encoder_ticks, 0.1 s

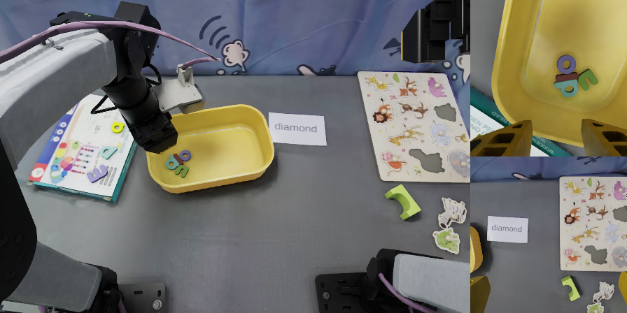R joints -12 76 97 -83 -6 -10, 273 -272 310, 47 0 -88, -1 -100 0, 94. L joints -14 92 66 -59 7 48, 282 139 98, 5 -14 -99, -88 -47 2, 37. Camera -25 33 625, 44 -5 -90, -5 -100 3
1909,2918,3147,1105,1985,1933,94,1891,3095,2802,1372,2132,2593,37

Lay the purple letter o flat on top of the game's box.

1909,2918,3147,1105,1985,1933,94,1855,3081,2778,1424,2140,2521,37
